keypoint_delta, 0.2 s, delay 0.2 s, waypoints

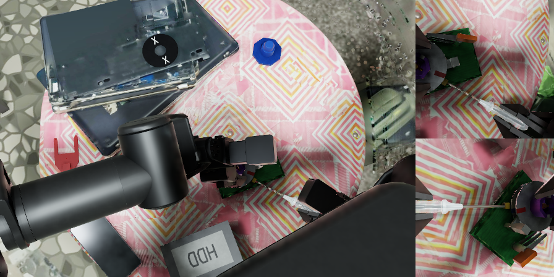R 211 869 39, -37 91 21, 49 -1 87, 16. L 62 834 123, 45 89 2, 4 1 -100, 42. Camera 910, 0 98 21, 100 0 0

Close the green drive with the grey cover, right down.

R532500481502500505498500497 L480476444508499490491498529
